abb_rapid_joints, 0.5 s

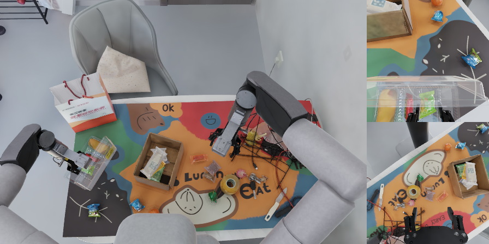R joints 136 33 -148 -87 55 -34 80, 372 -184 303, -28 20 -94, 56 83 0, 70. L joints -88 56 127 -64 -22 -33 -61, 398 359 48, -14 -32 -94, -88 47 -3, 40. Camera 47 -30 1237, 42 -2 -91, -4 -100 1
T_ROB_R: MoveAbsJ [136.2,33.4,-148.4,-86.5,54.6,-34.3,79.6], vmax, fine, tool0;
T_ROB_R: g_MoveTo 70.1;
T_ROB_L: MoveAbsJ [-88.1,56.2,126.5,-64.1,-22.0,-32.7,-61.0], vmax, fine, tool0;
T_ROB_L: g_MoveTo 40.4;

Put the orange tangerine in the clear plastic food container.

T_ROB_R: g_MoveTo 70.4;
T_ROB_L: MoveAbsJ [-104.0,68.4,125.3,-77.5,-25.1,-30.5,-78.1], vmax, fine, tool0;
T_ROB_L: g_MoveTo 58.4;
